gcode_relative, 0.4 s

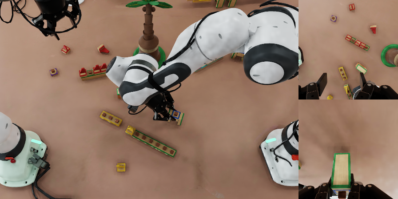R 121 -89 58, -27 -66 -70, 94 -33 -6, 32. L 280 271 404, 0 0 -100, 68 -74 0, 65. Camera -236 -6 1048, 40 2 -92, 0 -100 -2

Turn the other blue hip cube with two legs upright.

T1 G91 G1 X0.1 Y-0.3 Z0.0 A0.1 B0.0 C-0.4 S0.1
T2 G91 G1 X0.0 Y0.0 Z0.0 A0.0 B0.0 C0.0 S64.6
